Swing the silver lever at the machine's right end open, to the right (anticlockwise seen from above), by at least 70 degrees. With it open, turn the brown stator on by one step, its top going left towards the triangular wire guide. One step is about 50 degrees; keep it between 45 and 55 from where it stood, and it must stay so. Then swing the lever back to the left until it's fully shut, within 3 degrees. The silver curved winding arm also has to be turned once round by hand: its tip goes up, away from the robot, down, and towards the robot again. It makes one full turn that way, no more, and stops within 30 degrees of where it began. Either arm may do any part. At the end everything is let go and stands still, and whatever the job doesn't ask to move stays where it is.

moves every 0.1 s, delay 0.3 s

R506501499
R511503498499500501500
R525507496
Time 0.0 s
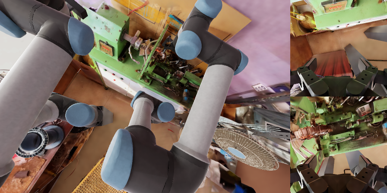C573 R566630337502600501579499439085 L447631340501600502579500439085

R533510495497500502500
R549514493496500503500
R558517491495500504500
R566519490495500505500
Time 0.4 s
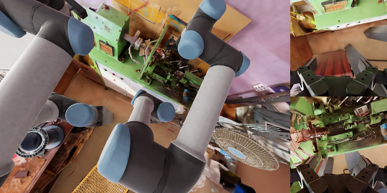C573 R571631336501600500579499439085 L447631340501600502579500439085

R568520489495500505500
R566521487495500505500
R564521484495500504500
R555524477495500504460
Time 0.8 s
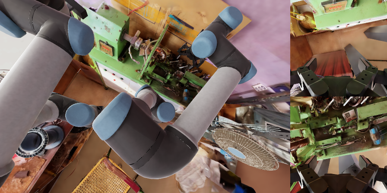C573 R592637333497600495579500439085 L447631340501600502579500439085

R548526471495500504460
R536531460495500504461
R530534453495500504477
R523537446496500504493
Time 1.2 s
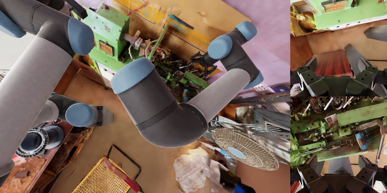C573 R614644327492599489579500438075 L447631340501600502579500439085

R520537444496500503500
R518538443496500503500
R517538443496500503500
R517538444496500504500
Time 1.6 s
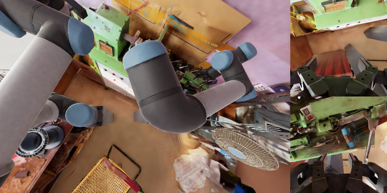C573 R625656310487598484579500438044 L447631340501600502579500439085

R516537446496500504500
R514532454497500504500
R511527461497500503500
R506519473
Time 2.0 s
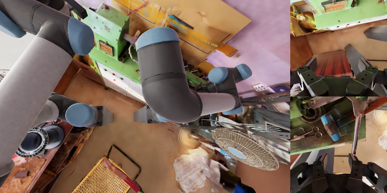C573 R632669290484597479579500438044 L447631340501600502579500439085

R503514481
R500507492
R499504496
R498502500
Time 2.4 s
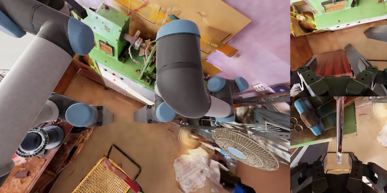C573 R637677277482595476579499438044 L447631340501600502579500439085

R498502500
R498502500
R498502500
R498501500
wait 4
R499506499
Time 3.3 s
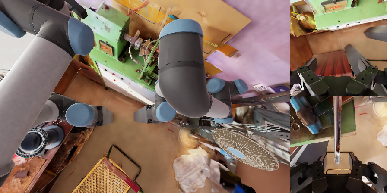C573 R637678276481595476579500438044 L447631340501600502579500439085

R498511497
R495522495500500501481
R494528493500500501481
R495529492500499501482
R498525491500498500500
R508515488500492500500
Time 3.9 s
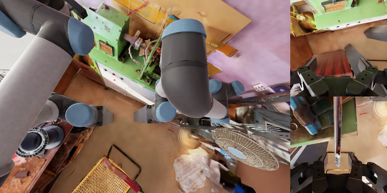C573 R635683275481595476579500438035 L447631340501600502579500439085

R517509484500487500500
R530502481500479500500
R536501480500476500500
R542499482500473500500
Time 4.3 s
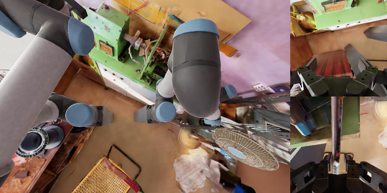C573 R636691271482595475582501443025 L447631340501600502579500439085

R543499483500473500500
R546499488500473499500
R547499491500473499500
R547499496500473499500
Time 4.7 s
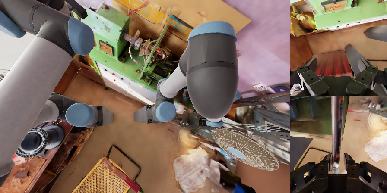C573 R648692265490595471595501470025 L447631340501600502579500439085

R547499499500473500500
R547499504500473500500
R547499507500473500500
R546499512500472500500
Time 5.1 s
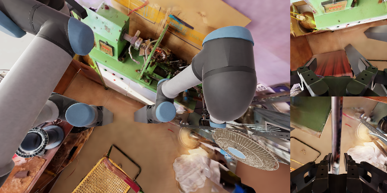C573 R664692262501595469600500503025 L447631340501600502579500439085

R545499515500472499500
R543499520500472499500
R541499522500473499500
R535499522500476500500
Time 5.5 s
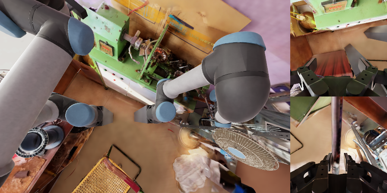C573 R680692265510595471593501537025 L447631340501600502579500439085

R530499521500479500500
R520499515500487500500
R513499510500492500500
R506499504
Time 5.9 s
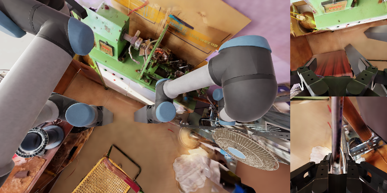C573 R693692272519595476577501564025 L447631340501600502579500439085

R504499502
R503499501
R502499501
hold
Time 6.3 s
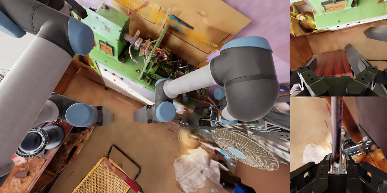C573 R697692275521595478570501571025 L447631340501600502579500439085

hold
hold
R499496501500500499511
R498492502500500499511
R491481506501500501510
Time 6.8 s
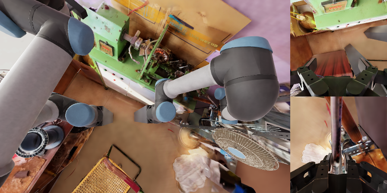C573 R698692275521595478570501571025 L447631340501600502579500439085

R485475510502501503500
R471466518505500507500
R462465524507499509500
R449463533510497513500
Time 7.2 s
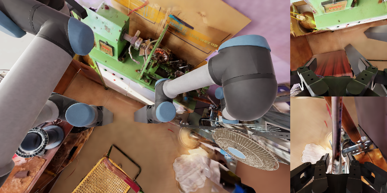C573 R696688276521595478570501572036 L447631340501600502579500439085

R443465537512497515500
R438466540513496517500
R438466540513496517500
R439467540512496517500
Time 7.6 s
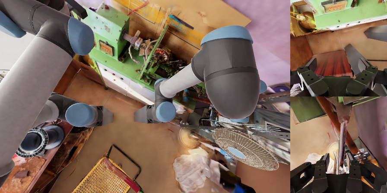C573 R681676286508599488568503573036 L447631340501600502579500439085

R439466540512496517500
R438470539512496517500
R437474539513496517500
R435481539513496518500
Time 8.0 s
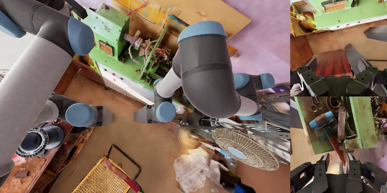C573 R659665300486599504563506577036 L447631340501600502579500439085

R435486540514496518500
R434490540514496518500
R433492539514496518500
R432493539513495519500
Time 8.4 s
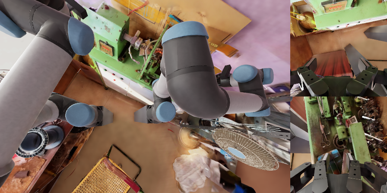C573 R636656315464592518558506581036 L447631340501600502579500439085

R432494538513495519500
R432494539513495519500
R432494538513496519500
R439494535512496517500
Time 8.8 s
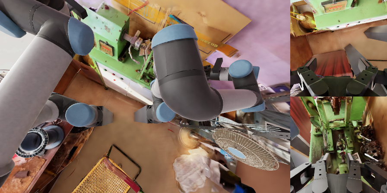C573 R612653329443576531552505585036 L447631340501600502579500439085

R445495531511497516500
R461497521508497511500
R472499514505498508500
R487500506502499503500
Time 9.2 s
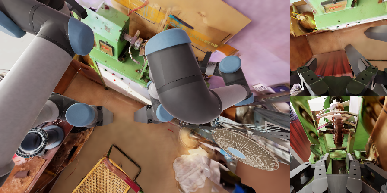C573 R590651343426556538547502588036 L447631340501600502579500439085

R493501502
hold
R499501499
hold
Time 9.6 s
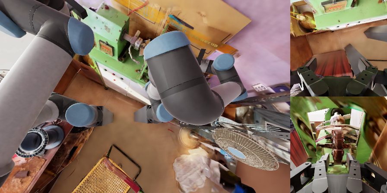C573 R581650348421547540545500589036 L447631340501600502579500439085

hold
R495503501
R492505503
R487508506
R484509508
R486507507
R491504505
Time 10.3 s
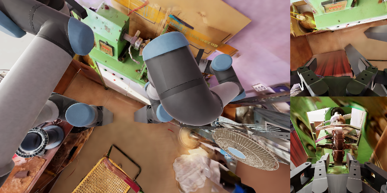C573 R579651348421547540545500589036 L447631340501600502579500439085

R497501502
R498501501
hold
hold
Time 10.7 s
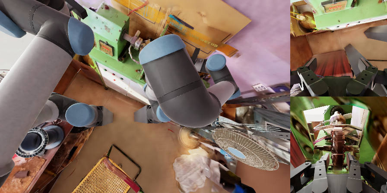C573 R575653351421547540545500589036 L447631340501600502579500439085

hold
R500500500500500500486
R500500500499500501486
R500500500499501501487
R500500500498501501500
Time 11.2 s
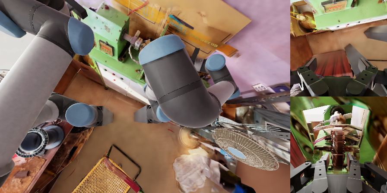C573 R575653351421547539545500589035 L447631340501600502579500439085

R500500500498502501500
R500500500497502501500
R500499500497502500500
R500499500496501500500
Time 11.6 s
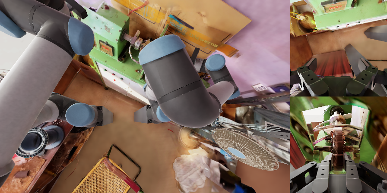C573 R575653351421547540546502589022 L447631340501600502579500439085

R500498500497501498500
R499498500497500497500
R499497501497500494500
R498496501496500493500
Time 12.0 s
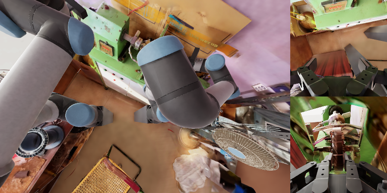C573 R574653351422548539547505588022 L447631340501600502579500439085

R497495501495500491500
R496493502494500489500
R496493502494500488500
R495493502494500488500
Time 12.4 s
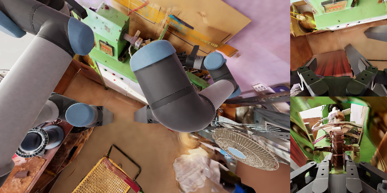C573 R574652351425555537548505588022 L447631340501600502579500439085

R495493502494500488500
R495493503493500487500
R494494503493500487500
R494494503493500488500
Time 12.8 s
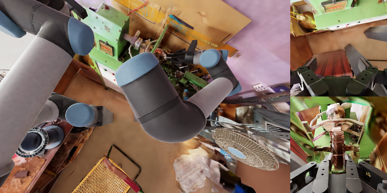C573 R572650352434568533548505587022 L447631340501600502579500439085

R494494503494501488500
R494495503494501488500
R495495503494500488500
R495496502495500490500
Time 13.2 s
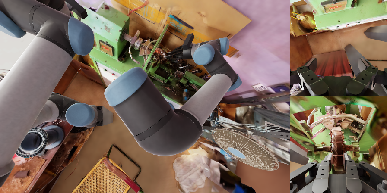C573 R571648353446580526549504587022 L447631340501600502579500439085

R496496502496500492500
R496497502497500493500
R496497502496500493500
R497498502496500493500
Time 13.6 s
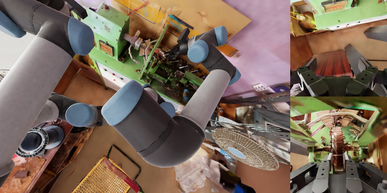C573 R569647354458588521550503587022 L447631340501600502579500439085

R497498501497501494500
R498498501497500495500
R498498501497500496500
R498499501497500496500
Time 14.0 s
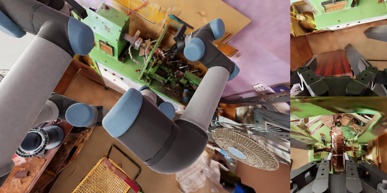C573 R567646354466593517550503587022 L447631340501600502579500439085

R498499501498501496500
R498499501498500496500
R498499501498500496500
R499499501498500497500
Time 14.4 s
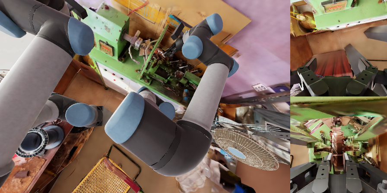C573 R567646355471595514550502587022 L447631340501600502579500439085

R498499501
R498499501498500497500
R498499501498500496500
R498499501498500496500
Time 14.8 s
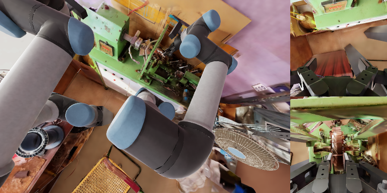C573 R566646355475596512550502586022 L447631340501600502579500439085

R498499501498501497500
R498499501498500497500
R498499501498500497500
hold
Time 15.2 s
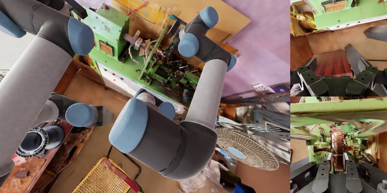C573 R565645355480597510550501586022 L447631340501600502579500439085

hold
hold
hold
R500499500500500500522
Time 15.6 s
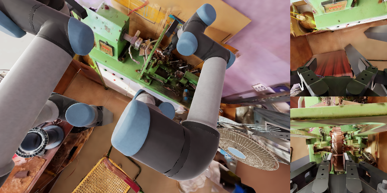C573 R565645356483598509550501587022 L447631340501600502579500439085

R500499500500500500522
R501495500500501500521
R501492500499501500508
R509487496
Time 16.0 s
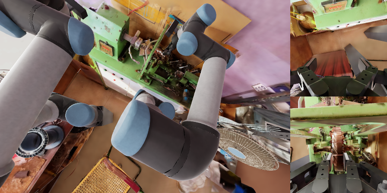C573 R565645356483598509550501587030 L447631340501600502579500439085

R517486493
R535490486499501498500
R546495482498502497500
R562504476497503495500
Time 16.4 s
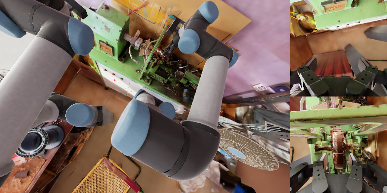C573 R566642355483598508551502586044 L447631340501600502579500439085

R568509473497503495500
R573514470497503495500
R573515470497503496500
R572516469497503496500
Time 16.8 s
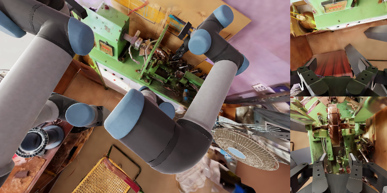C573 R583641348487599505553503585044 L447631340501600502579500439085

R572517469496503495500
R569519465496503495500
R567521463496504494500
R563523458496504494500
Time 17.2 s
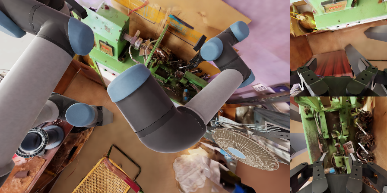C573 R609646337492600502556503583044 L447631340501600502579500439085

R562525455495504494500
R560526453494504494500
R560527453494505494500
R559526453495505493500
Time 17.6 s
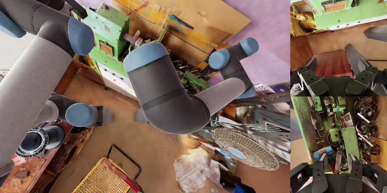C573 R633653324500600497560502580044 L447631340501600502579500439085

R560527453495505493500
R559526452495504493500
R559527453495504494500
R558526452495504494500
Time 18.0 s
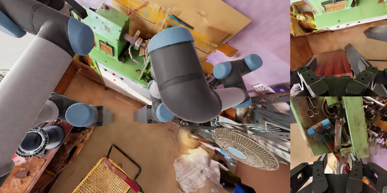C573 R655662308508599490565502576044 L447631340501600502579500439085

R559527453495505494500
R554523457495505494500
R548521462496504495500
R534514473497502496500
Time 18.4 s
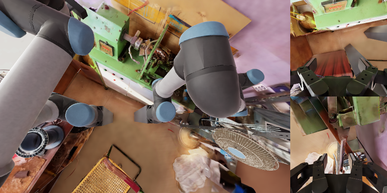C573 R676671291516597484569501573044 L447631340501600502579500439085

R524511480498502498500
R511504490
R505502495
R501500498
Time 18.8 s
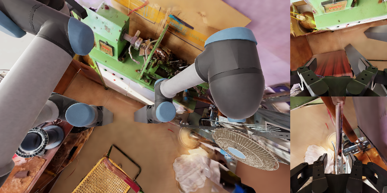C573 R692678279521595479572500570044 L447631340501600502579500439085

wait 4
R502505498
R503510498500499500500
R506522496500499500481
R507529495500498500481
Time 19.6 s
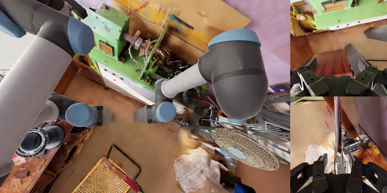C573 R694679277521595478572500569044 L447631340501600502579500439085

R505531493500500500482
R502526492500501500500
R491517488500508500500
R482510484500514501500
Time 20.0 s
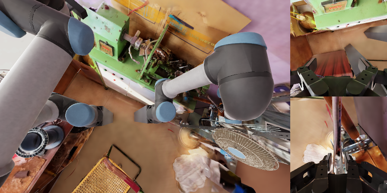C573 R696686276522595478572500570026 L447631340501600502579500439085

R470504480500521501500
R465502478500524501500
R459501480500527500500
R457500482500527500500
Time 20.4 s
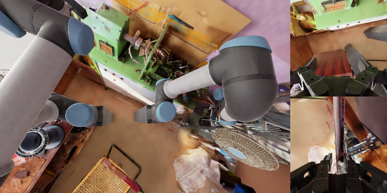C573 R693692271519595476579500562025 L447631340501600502579500439085

R455500486500528500500
R454500488500527500500
R453500493500528500500
R453500497500527500500
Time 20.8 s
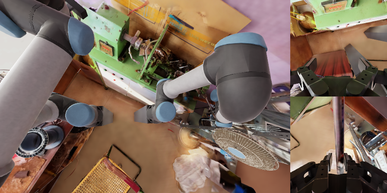C573 R680692264510595471594500533025 L447631340501600502579500439085

R453500502500527500500
R453500504500527500500
R454500509500527500500
R455500512500528500500
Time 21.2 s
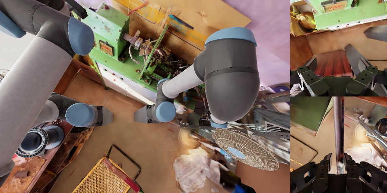C573 R663692262500595469600500500025 L447631340501600502579500439085

R456501517500527501500
R457501519500527501500
R464501520500523500500
R469500519500521500500
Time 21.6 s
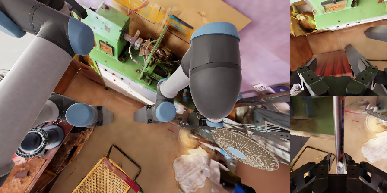C573 R648692265490595471594500466025 L447631340501600502579500439085

R480500514500513500500
R486501509500508500500
R494501504
R496501502
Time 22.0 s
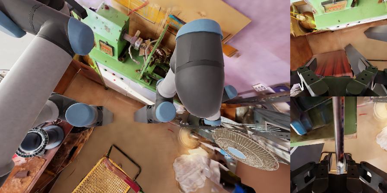C573 R636692271482595475581500441025 L447631340501600502579500439085

R498500501
R498501501
R498501501
hold
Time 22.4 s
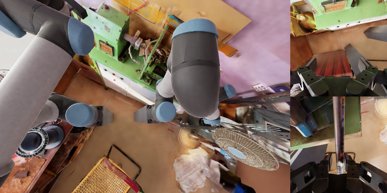C573 R634692272481595476578500437025 L447631340501600502579500439085

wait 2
R501496501500500500540 L504500501500500500460
R502492502500500500540 L508500502501499499460
R506483503500499500524 L517501505502498499460
R509477504500498500510 L524501508503497498460
